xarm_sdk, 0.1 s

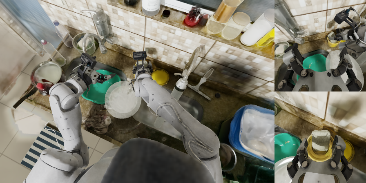R 597 199 99, 73 39 -56, 48 -88 2, 85. L 458 340 213, 93 -27 -26, -28 -96 -3, 121. Camera 175 41 872, 32 14 -94, 41 -91 0
right.set_servo_cartesian([597.5, 199.3, 99.0, 178.1, -55.9, 30.0])
right.set_gripper_position(598)
left.set_servo_cartesian([458.2, 340.1, 212.9, -172.4, -74.9, -23.8])
left.set_gripper_position(850)

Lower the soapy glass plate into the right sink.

right.set_servo_cartesian([597.5, 199.3, 99.0, 178.1, -55.8, 29.9])
right.set_gripper_position(605)
